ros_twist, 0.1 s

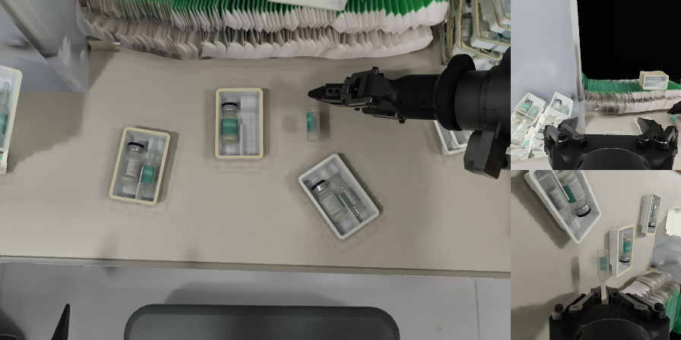R 548 -71 45, 26 73 -63, 0 65 76, 10. L 289 208 222, 94 -16 -30, -16 -99 0, 89. Camera 288 -3 714, 23 1 -97, 1 -100 -1

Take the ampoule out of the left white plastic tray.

right_twist: {linear: {x: 0.000, y: 0.001, z: -0.046}, angular: {x: 0.00, y: 0.00, z: 0.00}}
right_gripper: {position: 0.000}
left_twist: {linear: {x: 0.000, y: 0.000, z: 0.000}, angular: {x: 0.00, y: 0.00, z: 0.00}}
left_gripper: {position: 0.089}
